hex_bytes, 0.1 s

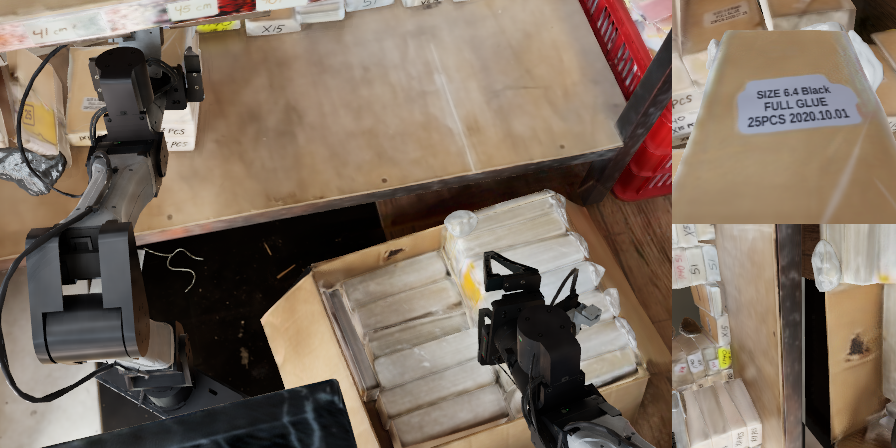R 205 928 364, -20 45 87, 4 89 -45, 98. L -259 840 681, -6 33 94, 100 3 5, 98. Camera 1261, 0 90 44, 100 0 0

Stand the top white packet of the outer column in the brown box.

7FD7DF8028128008050008008008008097FD7F9000
